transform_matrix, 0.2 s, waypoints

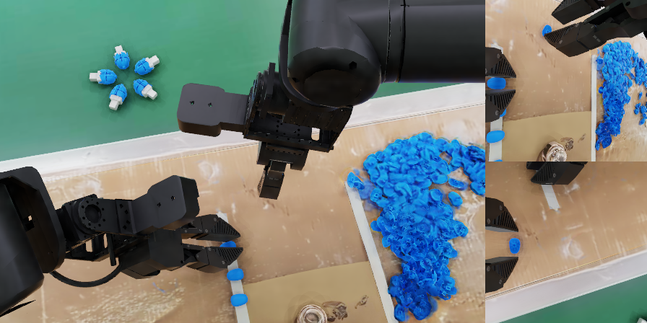R 402 -56 40, 1 8 -100, 95 -31 -1, 34. L 315 19 25, 1 -64 -77, -100 -1 0, 16. Camera 151 31 768, 35 -7 -93, -19 -98 0
right matrix: 0.311 0.950 0.014 0.402 0.947 -0.311 0.078 -0.056 0.078 -0.011 -0.997 0.040; gripper: 0.034
left matrix: 0.008 -1.000 0.010 0.315 -0.768 -0.012 -0.640 0.019 0.640 -0.003 -0.768 0.025; gripper: 0.016

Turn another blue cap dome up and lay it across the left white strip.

right matrix: 0.296 0.955 -0.006 0.406 0.955 -0.296 -0.002 -0.057 -0.004 -0.005 -1.000 0.036; gripper: 0.033
left matrix: 0.006 -1.000 0.008 0.314 -0.768 -0.009 -0.641 0.018 0.641 -0.002 -0.768 0.020; gripper: 0.009
